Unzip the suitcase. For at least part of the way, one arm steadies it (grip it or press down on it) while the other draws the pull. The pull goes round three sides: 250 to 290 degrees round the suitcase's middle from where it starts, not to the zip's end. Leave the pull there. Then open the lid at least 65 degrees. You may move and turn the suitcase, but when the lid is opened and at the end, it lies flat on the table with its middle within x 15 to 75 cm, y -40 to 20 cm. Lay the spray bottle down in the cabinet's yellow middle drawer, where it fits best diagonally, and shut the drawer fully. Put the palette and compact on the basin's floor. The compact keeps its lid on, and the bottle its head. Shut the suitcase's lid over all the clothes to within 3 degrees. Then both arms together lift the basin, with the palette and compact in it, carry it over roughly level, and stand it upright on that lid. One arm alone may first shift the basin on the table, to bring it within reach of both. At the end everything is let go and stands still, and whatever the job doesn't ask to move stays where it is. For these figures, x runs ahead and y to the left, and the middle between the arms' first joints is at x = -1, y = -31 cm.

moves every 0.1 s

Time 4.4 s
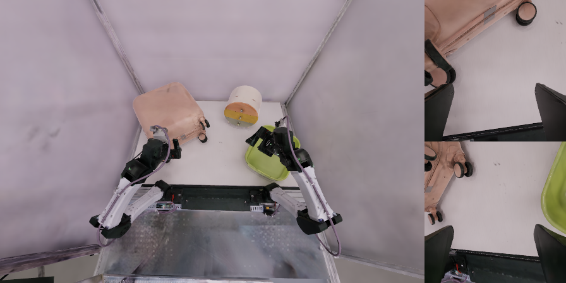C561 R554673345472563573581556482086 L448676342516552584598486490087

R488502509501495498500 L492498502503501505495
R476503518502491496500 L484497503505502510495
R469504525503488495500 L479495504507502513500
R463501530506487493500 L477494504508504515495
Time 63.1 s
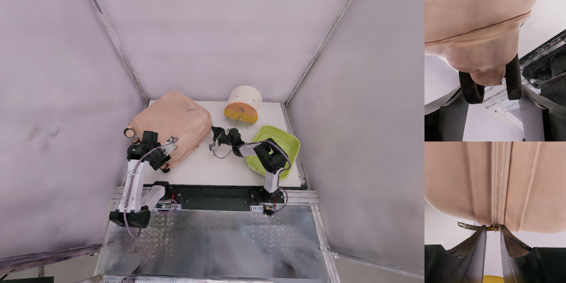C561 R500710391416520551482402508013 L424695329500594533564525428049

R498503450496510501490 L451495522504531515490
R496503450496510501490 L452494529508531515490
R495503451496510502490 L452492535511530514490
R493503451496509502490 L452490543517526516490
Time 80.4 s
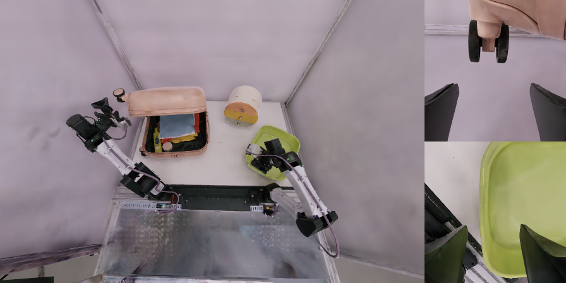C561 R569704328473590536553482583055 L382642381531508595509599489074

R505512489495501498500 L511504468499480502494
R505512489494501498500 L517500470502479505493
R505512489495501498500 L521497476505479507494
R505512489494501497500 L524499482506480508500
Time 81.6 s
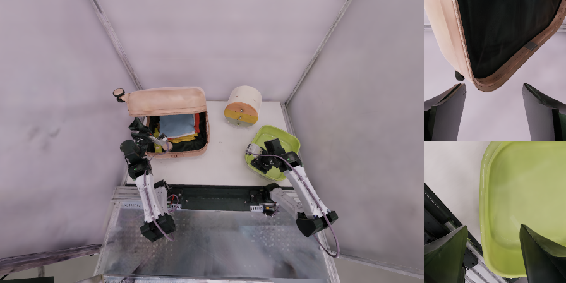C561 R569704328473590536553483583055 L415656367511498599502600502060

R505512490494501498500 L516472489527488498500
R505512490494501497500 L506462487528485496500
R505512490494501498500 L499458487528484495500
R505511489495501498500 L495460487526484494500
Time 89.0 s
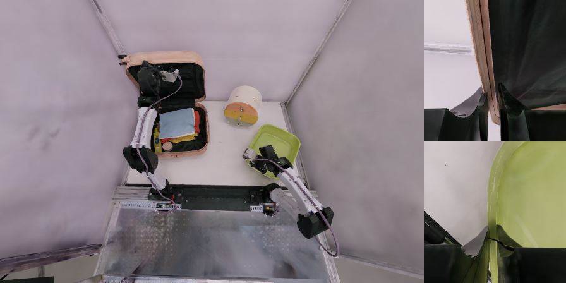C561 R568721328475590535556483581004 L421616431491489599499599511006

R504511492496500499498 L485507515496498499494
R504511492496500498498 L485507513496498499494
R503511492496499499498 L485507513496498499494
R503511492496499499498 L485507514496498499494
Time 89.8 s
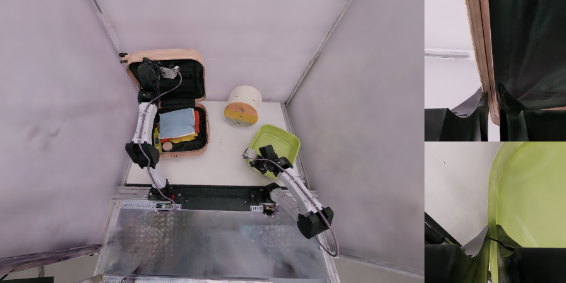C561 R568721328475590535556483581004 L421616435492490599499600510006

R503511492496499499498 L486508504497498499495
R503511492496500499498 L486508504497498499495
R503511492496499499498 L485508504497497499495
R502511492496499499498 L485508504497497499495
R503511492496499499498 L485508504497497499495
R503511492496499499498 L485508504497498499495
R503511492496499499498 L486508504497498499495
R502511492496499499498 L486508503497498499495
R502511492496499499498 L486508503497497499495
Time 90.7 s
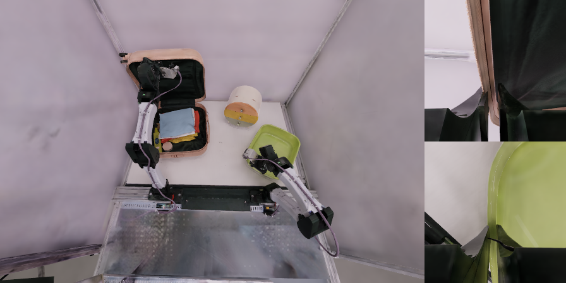C561 R568721328475590535556483581004 L421616436492490599499600510006

R503511492496499499498 L486508503497497499495
R503511492496500499498 L486508503497497499495
R503511492496500499498 L486508503497497499495
R502511492496499499498 L486508503497497499495
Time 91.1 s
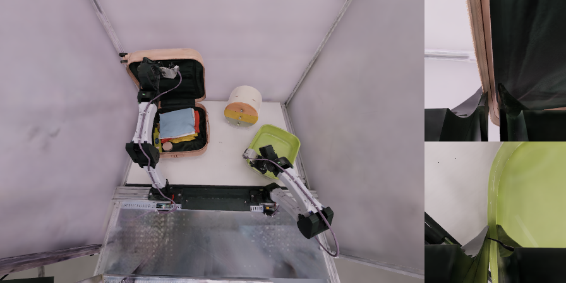C561 R568721328475590536556483581004 L421616436492491599500600509006

R503512492496499499498 L486508502497497500495
R503511492496499499498 L486508502498497500495
R503511492496499499498 L486508502498497500495
R502511492496499499498 L486508501498497500495
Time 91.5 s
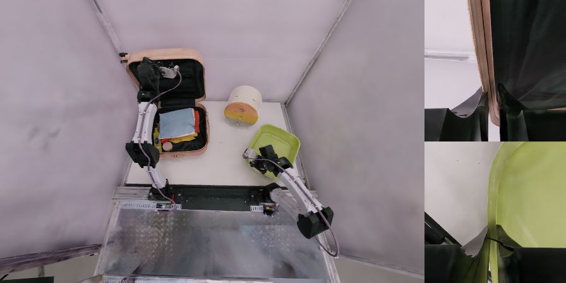C561 R568721328475590536556483581004 L421616436493491599500600509006

R502511492496499499498 L486508501498497500495
R503511492496499499498 L486508501498496500495
R503511492496500499498 L486509501498496500495
R503511492496500499498 L486508501498496500495
R502511492496499499498 L486509501498496500495
R496510495496503499498 L486509501498496500539
R489509497496506500498 L486509501498496500539
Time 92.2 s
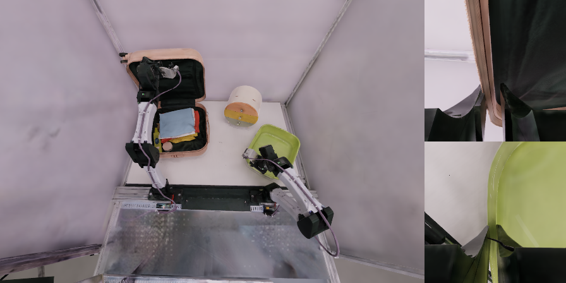C561 R568721329476590536557483581003 L419616436492492599500600508026

R477507503497511501498 L487508501498496500533
R469505507497516502498 L497505502
R466503510497518503498 L506504488
R468502512498520504498 L508503473
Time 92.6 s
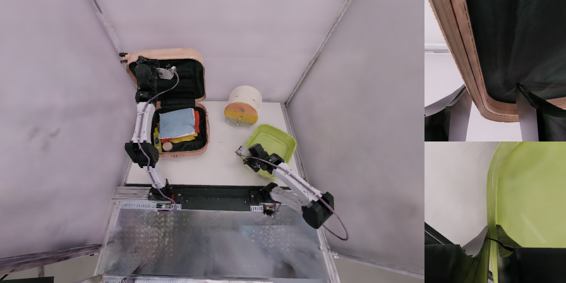C561 R559721332480590537564483575003 L415620436488494599499600506044

R474501511499520505498 L510500462
R476502510499519504498 L507497450499500494500
R476503510498519504498 L504499449497498489500
R475503511498519504498 L502500450497497486500
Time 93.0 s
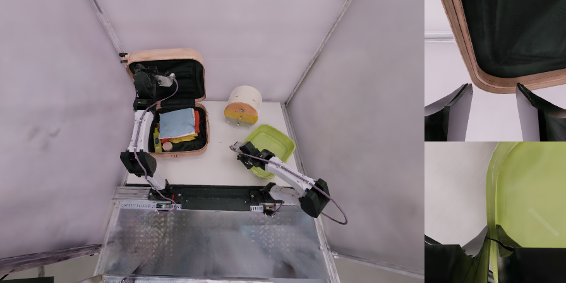C561 R551721336484590540574484566003 L414623423485499599503600501045

R473503514498520504498 L501504450497495483500
R473503515499521503498 L500510451496494481500
R476503513499519503498 L501510460497494483500
R476503516499520503498 L499517463496493481505
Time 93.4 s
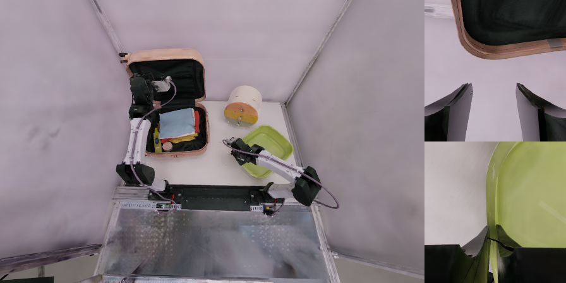C561 R543721341490590542583484554003 L412626411478508597517598496045

R475503518499521503498 L498523465495492480505
R479503516499518503498 L499521471496493483500
R478503518499519503498 L498522470496492482500
R479504519499520503498 L497523469497490481500
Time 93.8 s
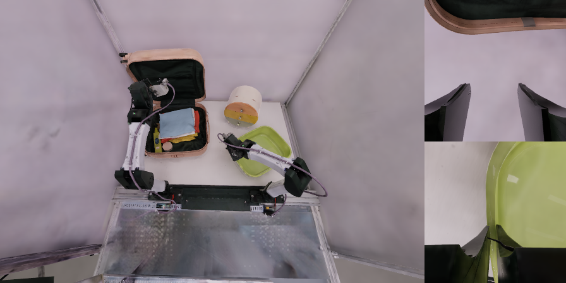C561 R536721348495590543590485541003 L409634403471519594533594491049

R482503515499517503498 L499518474498492484500
R481504517499518502498 L497522473498491483500
R482504518498519502498 L496524472497489482500
R481504520498520501498 L495531469496487479505
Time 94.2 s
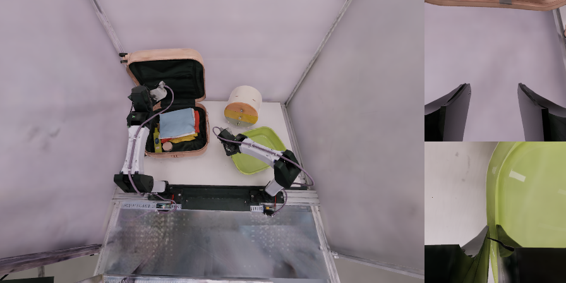C561 R528721355500590544595486527004 L407643396466530589548587489050

R484504518498518501498 L495534468495485478505
R489505514498516501498 L495536467495484477505
R491505513498516500498 L495537466494483477500
R496505508497513500498 L497538466494483477500
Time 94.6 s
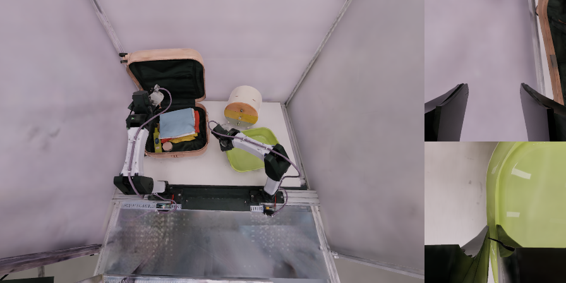C561 R522721362505590544598488515004 L405655388460545580566575490054

R501505503497510500498 L500538465494483477500
R506505497497506500498 L502526473496487483500
R506505495497505500540 L504526474496487483500
R506505494497505499540 L504528474496487483500
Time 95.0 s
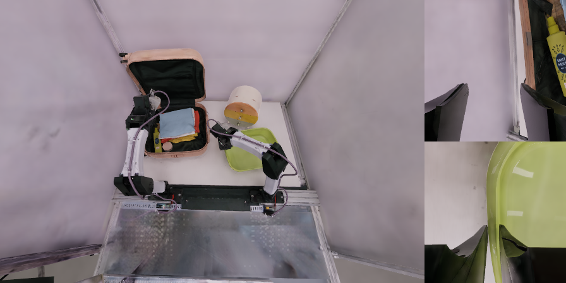C561 R521721362505590543599489512025 L405665381459558570578562495054

R506505495497504499538 L504523478497489486500
R509490494498503498508 L505529477496489485500
R512475493498502497505 L508530478496489484500
R512472492498502497500 L508526481497491485500
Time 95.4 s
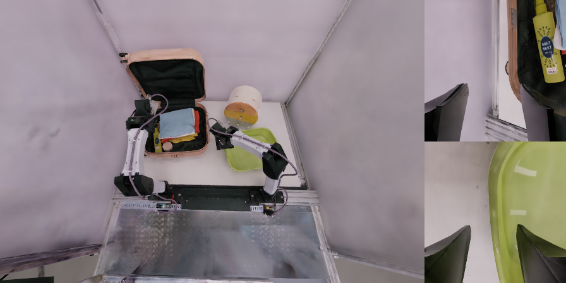C561 R520718363504590543599490510048 L405674374458568560586552501054

R514464493500502498500 L509530481496490484500
R518460493502503497500 L511533482496489483500
R518462493502503497500 L511530485497491485500
R521464501508505499500 L511534485496490484500
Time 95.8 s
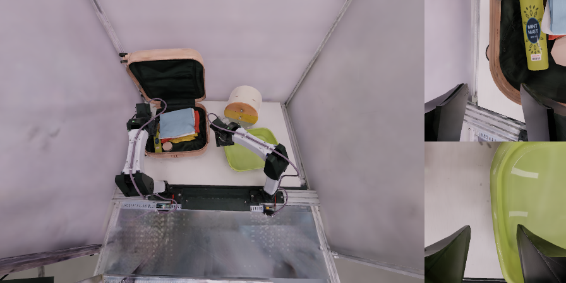C561 R520709363502589545599492509048 L405684369461577551591541507054

R527471508512507499500 L511537487497489484500
R528479509513508497500 L510534489497489485500
R530485517515509497500 L510538490496488485500
R532491525516511496500 L510539493497488485500
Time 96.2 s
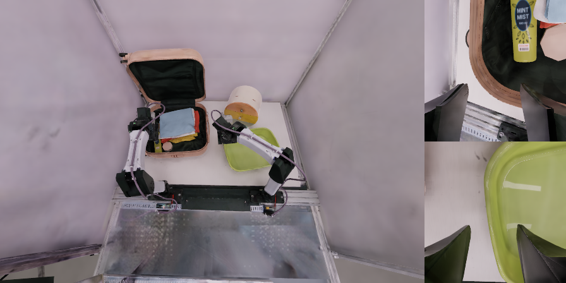C561 R522702366502584555600494505048 L406695365465584542594530516054

R532495528515511496500 L509539494497489486500
R534494534518512495500 L508528498498492490500
R534493538522512494500 L508512504502496494500
R536492540525513493500 L507502508504499496500
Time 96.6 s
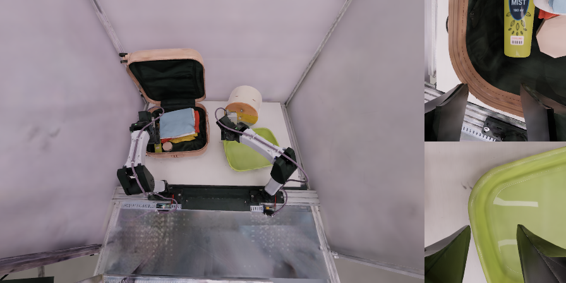C561 R528703375509575565600493494048 L407703362469589534594524523054

R536491542526513493500 L506501507504500497500
R534489542527513493500 L506501506504500497500
R532487542528513494500 L505501505503501498500
R530487543528514495500 L505501505503501498500
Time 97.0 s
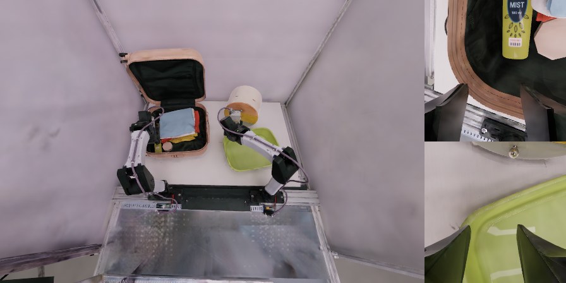C561 R534704386518560578598492483048 L407703362469589535594523524054

R528486541527514496500 L505501504503501498500
R524486533522512497500 L505501504503501498500
R523493528517510497500 L505501504503501498500
R522501523512509496500 L505501504502501498500
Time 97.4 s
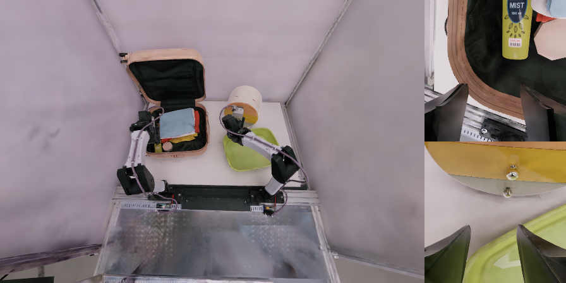C561 R537699396524542587597499474048 L407703363469588535594523524054

R522507520509508496500 L505501504502501498500
R522509516506508495500 L505500503
R520508512505507495500 L504500503
R519507510504507495500 L504500503
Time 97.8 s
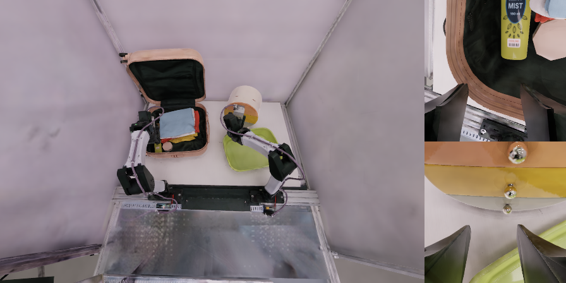C561 R539700402527536589596501471048 L408703363470589535594522524054

R519508508503507495500 L504500503
R520510507502507495500 L504500503
R520511506502506495500 L504500503
R520510504501506495500 L503500503
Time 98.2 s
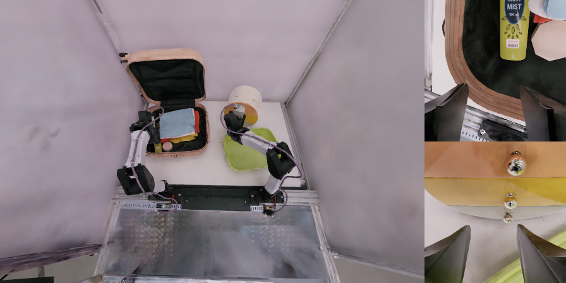C561 R540700405529533590595503469048 L408703363470589536595522524054

R518509501500505495500 L503500502
R517510499499505495500 L502500501
R516510498499505495500
R516511497498505495500
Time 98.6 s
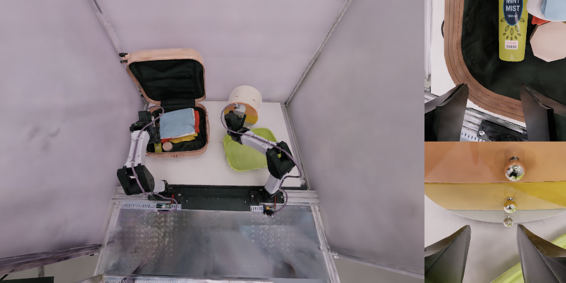C561 R541700406529532590595504468048 L408703363471588536595521525054

R516511497498504495500
R516511497498504495500
R516511497498504495500
R516511496498504495500
R516512496497504495500
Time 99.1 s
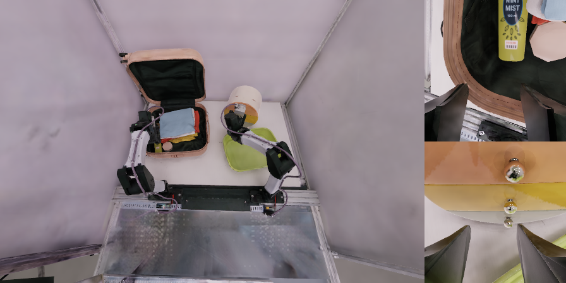C561 R541699406529531590595504468048 L408703363471588536595521525054

R516512496497504495500
R516512496497504495500
R516512496497504495500
R516512496497504495500
R516512496497504495500
R514510496498504495500
R509506497499503496500
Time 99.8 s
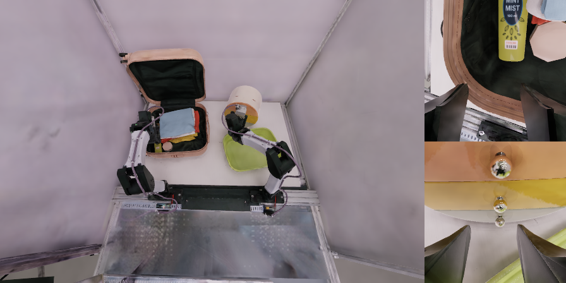C561 R544702405533532589594501465048 L408703363471588536595521525054

R504503498499501497500
R502501499
hold
hold
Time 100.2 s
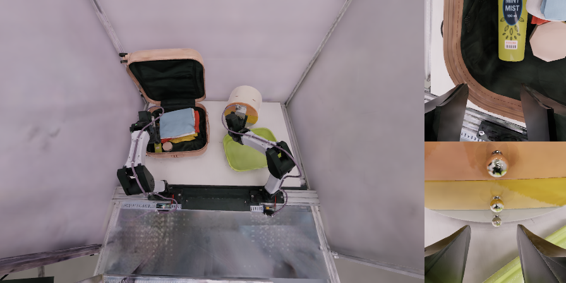C561 R544702405533532589594499465048 L408703363471588537595521524054

R504504508500499499495 L500515502
R508507516500497500495 L501530505500499500500
R511510522500496500500 L501541507
R507509522500495501500 L501544510
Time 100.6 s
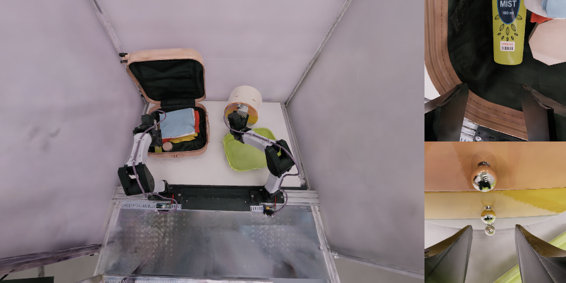C561 R549704409535532588593498464044 L409712362472589535595521524054

R500506518501494501500 L499544513503498501500
R494503514501494502500 L499540513503498501500
R492499510502494502500 L499541512502498501500
R492497507502495502500 L498540512503499502500
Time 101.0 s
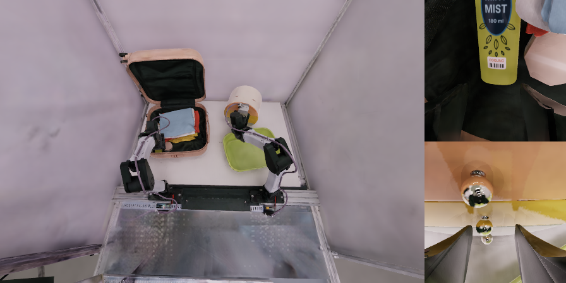C561 R550707412534532588594497466044 L410725363472589535595520525054

R493495505502496502500 L497531510502499502500
R493496504501497502500 L497526507
R493497503501497502500 L496520507
R493497503501497502500 L497515506
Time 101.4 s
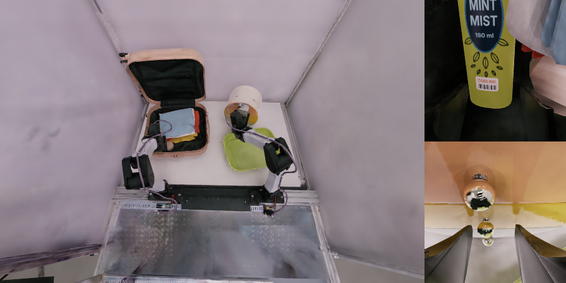C561 R550706412533532589594497466044 L410732365472588537595520525054

R493497503501497502500 L497511504
R493497503501497502460 L497507503
R494497503501497502460 L497505502
R494497503501497502471 L497505501499499501460
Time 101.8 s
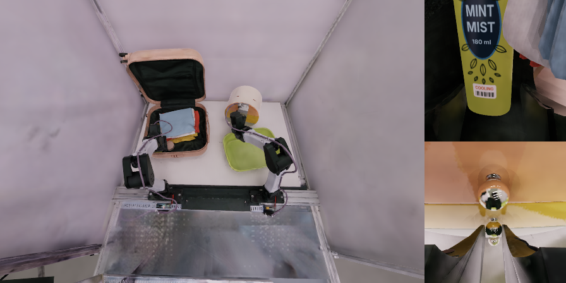C561 R549707413531532589595498467016 L410733366471588538595520525049

R496497502501499501486 L497505500498499501460
R497497502501499501486 L497506499498499501460
R497497502501499501486 L497505499498499501460
R495497496 L494494497498499501460
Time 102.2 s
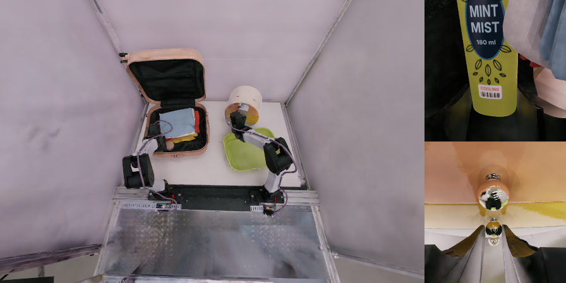C561 R549707413531532589595498467016 L410733366471588538595520526044

R493497490 L491484495
R490497480 L491469495
R490497471 L492455497
R490497470 L491453503
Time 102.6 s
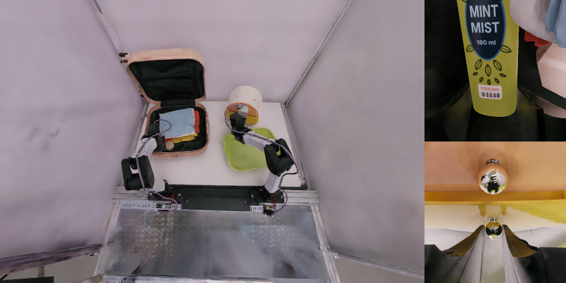C561 R548707409531531590595498468016 L410728363472589535595520525044

R488496467 L493448507503500502490
R488496466 L496449505
R488496467 L498455502
R488496465 L502452503
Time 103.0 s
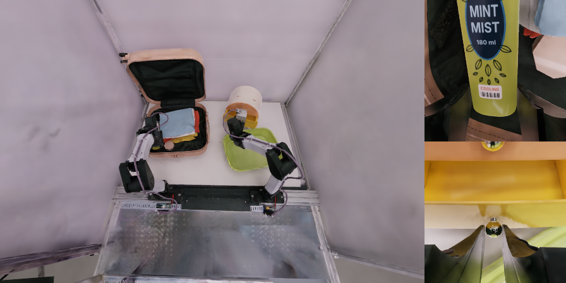C561 R546707401532531590595498467016 L410716365472589536595520525044

R488496465 L506450502
R488496466 L508451502
R490496469 L508453503
R491496474 L505460501501497503490
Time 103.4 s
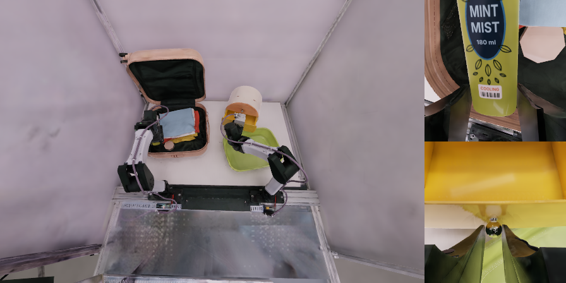C561 R543707394532531590594498467016 L414704366474589538595518524044

R493495477 L503467499500497503490
R493495480 L501472500499497503490
R494495482 L498476501499497504490
R495495484 L497480502500497504490
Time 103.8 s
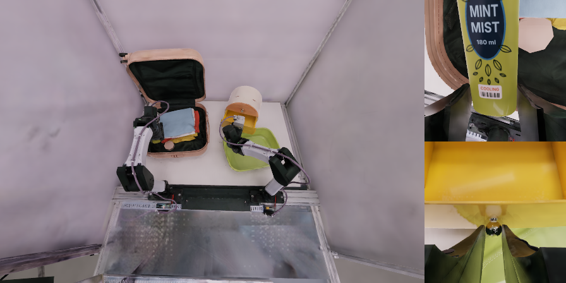C561 R542707390532531589594498467016 L417697365474589537596518524044

R496495485 L496483503500497504490
R496495485 L495487504500497504490
R495495484 L493489505501497504490
R495495482 L493491506501497504490
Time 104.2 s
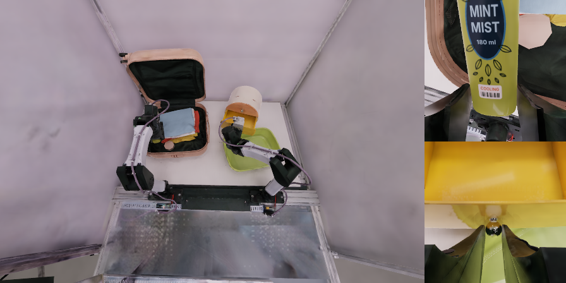C561 R541707388532531589594498467016 L418695365474590536595518524044

R495495483 L492491506501498504490
R496495486 L492491506502498504490
R497495489 L492491507502498504490
R498495491 L492491507502498504490
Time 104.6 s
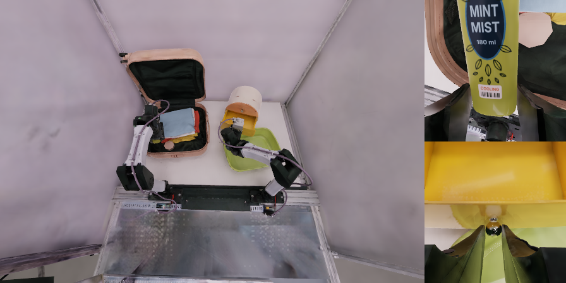C561 R540707386532531589594498467016 L418695364474590535595518524044

R498495491 L492490507502498504490
R499495492 L493490507502498504490
R499495495 L492491507502498504490
R500495495 L492491508502498504490
R499495495 L492490508503498504490
R499495495 L492490508503498504490
R499495495 L492490508503498504490
R500495495 L492490508503498504490
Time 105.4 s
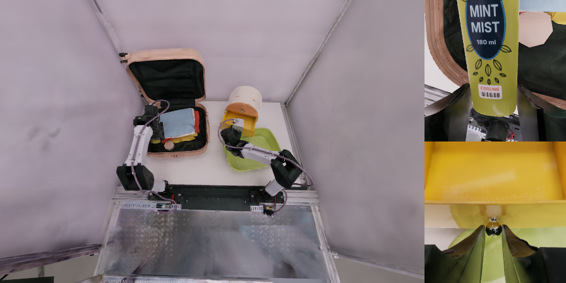C561 R540707385532531589594498467016 L417695364474590535595518524044

R500495495 L492490508503498504490
R500495496 L493491507502498504490
R500495497 L495495505501499503490
R500495498 L496499502
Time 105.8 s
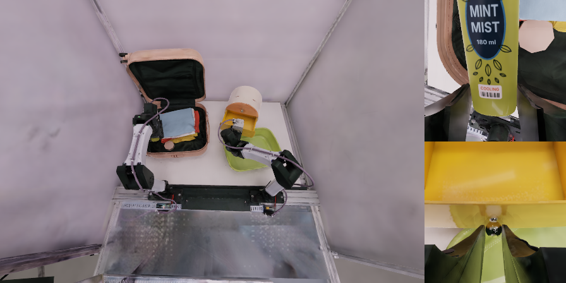C561 R540706385531532589595498468016 L416693366471588537594520526044

R500495498 L498500500
R500495499
R500495499
R500495499
R500495499
R500495499
R500495499
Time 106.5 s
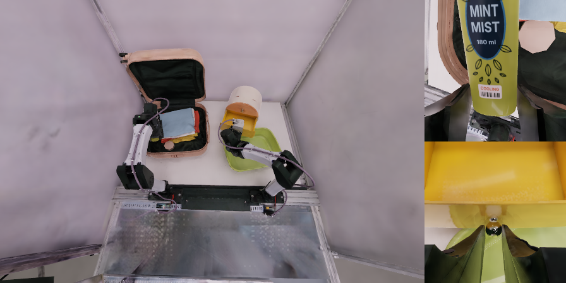C561 R540706384531532589595498468016 L416693366470588536594521526044

R500496500
R500496501
R500496501
R500496501
R500496501
R500496501
R500496501501500501520
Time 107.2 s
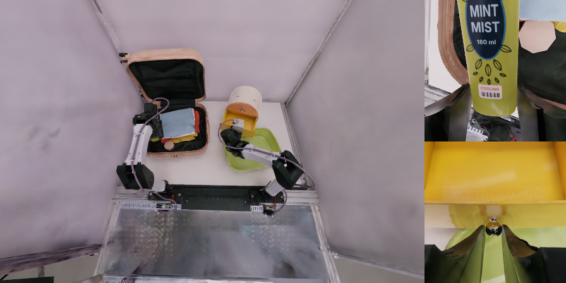C561 R540706384531532589595498468016 L416693366470588536594521526044

R500497501501500501520
R500497501501500500518
hold
R500505502
